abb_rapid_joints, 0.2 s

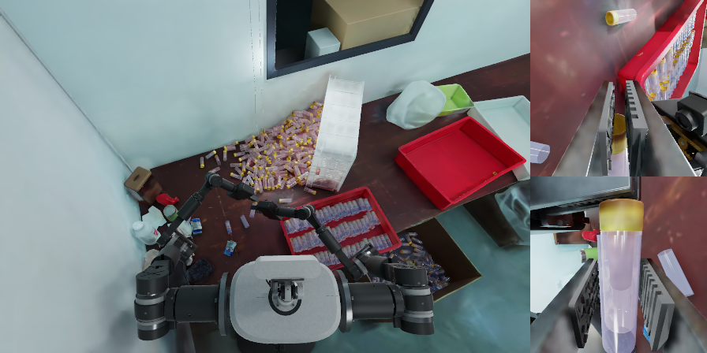R joints -72 91 55 -85 50 50 41, 492 109 140, 31 83 -46, -10 -46 -88, 26. L joints -122 -82 131 -84 -67 76 -29, 547 103 143, -10 -74 -67, -16 -65 74, 7. Camera -93 48 1462, 51 0 -86, -2 -100 -1
T_ROB_R: MoveAbsJ [-72.0,90.7,55.0,-85.1,49.8,50.0,40.6], vmax, fine, tool0;
T_ROB_R: g_MoveTo 26.0;
T_ROB_L: MoveAbsJ [-122.0,-81.9,131.2,-84.0,-66.8,76.3,-28.5], vmax, fine, tool0;
T_ROB_L: g_MoveTo 7.5;

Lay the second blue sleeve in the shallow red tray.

T_ROB_R: MoveAbsJ [-72.1,90.5,54.9,-85.2,49.5,49.7,40.4], vmax, fine, tool0;
T_ROB_R: g_MoveTo 21.7;
T_ROB_L: MoveAbsJ [-119.7,-80.9,131.1,-88.3,-65.2,77.1,-30.6], vmax, fine, tool0;
T_ROB_L: g_MoveTo 8.0;
